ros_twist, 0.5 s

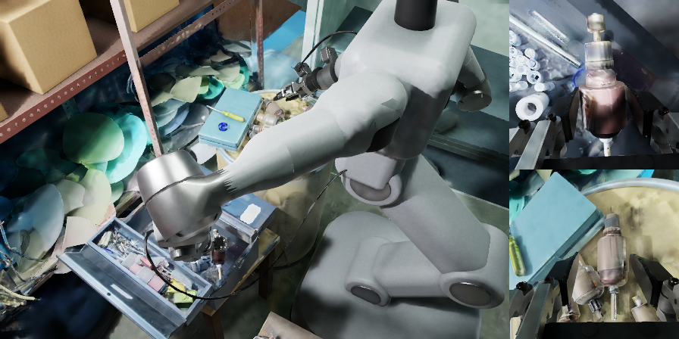R 353 -212 262, 69 -3 -72, -45 -80 -40, 55. L 296 296 75, -1 -38 -92, -79 -56 24, 44. Camera -82 755 1109, 32 -58 -75, -87 -49 0

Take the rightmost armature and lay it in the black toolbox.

right_twist: {linear: {x: -0.005, y: -0.011, z: -0.008}, angular: {x: -0.05, y: 0.04, z: -0.03}}
right_gripper: {position: 0.055}
left_twist: {linear: {x: -0.013, y: -0.025, z: -0.049}, angular: {x: 0.00, y: 0.00, z: 0.00}}
left_gripper: {position: 0.000}
